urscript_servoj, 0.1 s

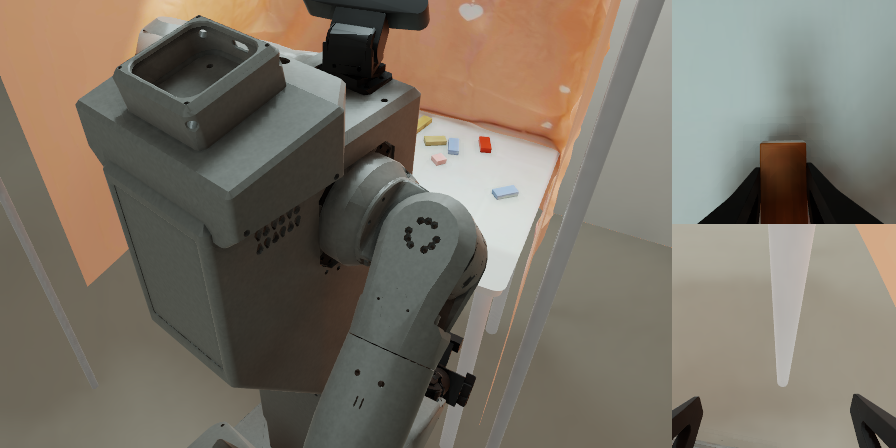R joints 54 -9 7 121 0 -15 -2, 239 -165 -192, 78 14 -61, 18 -98 0, 89. L joints 77 68 -94 -108 13 -36 91, 416 290 45, -45 -13 -88, -28 96 0, 27. Torso joints -443. Base. Head 22 52. Camera -486 -473 912, 56 49 -67, 65 -76 0
servoj([0.9347, -0.1570, 0.1299, 2.1122, -0.0029, -0.2570, -0.0264]) # right
rq_move(2) # right
servoj([1.3352, 1.1887, -1.6467, -1.8769, 0.2352, -0.6267, 1.5923]) # left
rq_move(178) # left
set_torso([-0.443])
set_base([0.000, 0.000, 0.0000])
set_head([0.3841, 0.9047])

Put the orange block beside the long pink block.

servoj([1.3226, 1.2044, -1.6514, -1.8780, 0.2156, -0.6476, 1.5763]) # left
rq_move(191) # left
set_base([0.000, 0.000, 0.0007])
